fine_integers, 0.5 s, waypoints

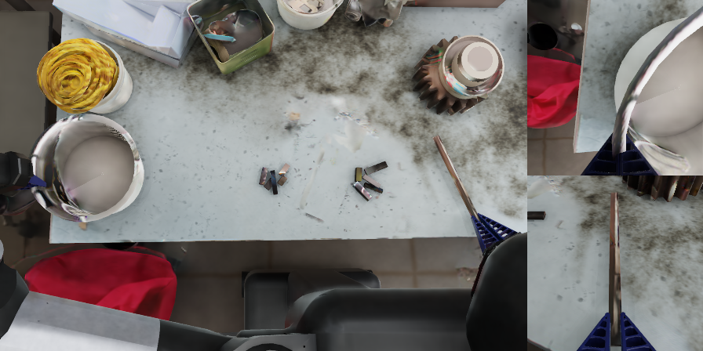R 172 -242 36, 77 34 -54, 41 -91 0, 10. L 235 577 90, 2 -29 -96, 21 -93 29, 2. Camera 154 206 841, 13 -3 -99, 0 -100 3
17156,-24151,3649,-25320,-5430,-13939,1043,23497,57743,9010,28273,3006,-108,191

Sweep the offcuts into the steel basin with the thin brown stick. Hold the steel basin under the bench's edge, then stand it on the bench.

18748,-20961,4443,-24171,-7378,-13419,0,15432,50310,8929,28367,2720,-205,0
